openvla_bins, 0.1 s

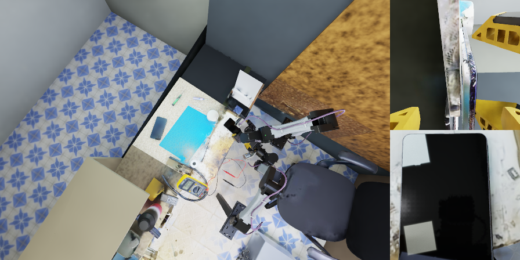R 280 -3 1109, -40 -23 89, 68 -73 12, 92. L 333 68 1125, -74 -66 12, 1 -19 -98, 55. Camera 1120, 0 -17 -99

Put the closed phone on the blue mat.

128 128 129 128 128 128 255 128 128 128 128 128 128 153
